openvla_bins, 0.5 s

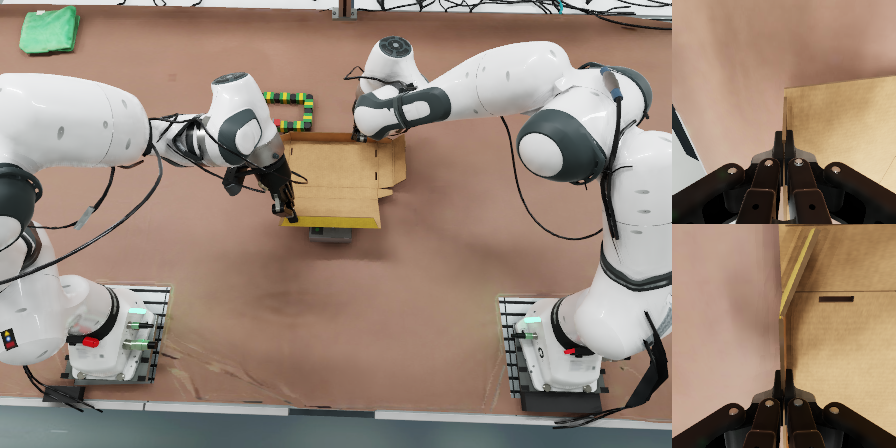R 54 -247 1223, -19 34 92, -5 93 -35, 4. L -101 -15 1020, 26 71 66, 4 -68 73, 4. Camera 1094, -1 -35 -94

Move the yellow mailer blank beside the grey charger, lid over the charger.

128 128 128 128 128 128 0 128 129 128 128 128 128 128
